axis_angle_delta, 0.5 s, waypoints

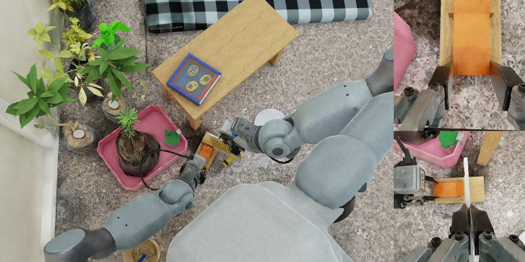R 252 -233 217, 39 17 -91, 39 -92 -1, 4. L 268 -142 27, 20 -47 -86, -92 -39 0, 36. Camera 96 18 1436, 19 -16 -97, -65 -76 0

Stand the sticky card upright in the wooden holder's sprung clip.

right position: 0.3 -0.3 -1.8; rotation: -0.52 0.63 0.57 0.2; gripper: 0.0
left position: -0.2 0.4 -0.3; rotation: 0.86 0.51 -0.01 0.7; gripper: 2.4
